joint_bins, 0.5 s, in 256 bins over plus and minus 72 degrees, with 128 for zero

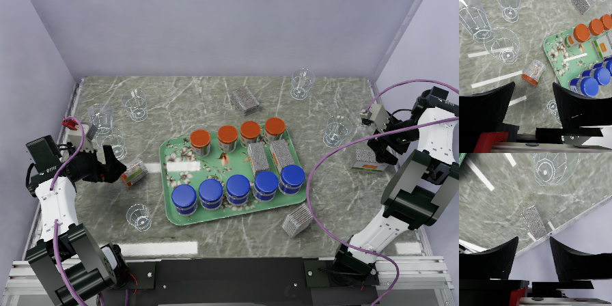R joints -31 101 87 -67 -24 -88, 328 -458 132, 32 27 -91, 84 -53 14, 72. L joints 29 66 41 -28 46 23, 280 340 131, 73 -40 -56, -29 -92 27, 86. Camera -180 23 962, 51 -2 -86, -2 -100 2

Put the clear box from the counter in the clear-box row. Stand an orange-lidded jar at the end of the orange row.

133 144 143 118 140 106 211 138 145 124 130 159 171 255
